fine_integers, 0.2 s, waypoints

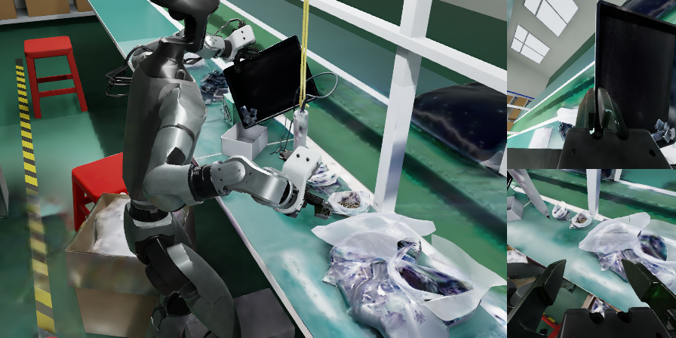R 172 -343 191, 67 42 -61, 49 -87 -5, 82. L 317 301 267, 93 22 -30, -3 -76 -65, 5. Camera -209 -1061 746, 30 80 -51, 93 -36 0
17184,-34313,19141,-25239,-6359,-12135,8180,31708,30068,26659,-20906,5572,-13929,480

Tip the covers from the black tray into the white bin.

17187,-34311,19145,-25239,-6362,-12135,8180,31270,29632,28068,-20128,5700,-14690,0
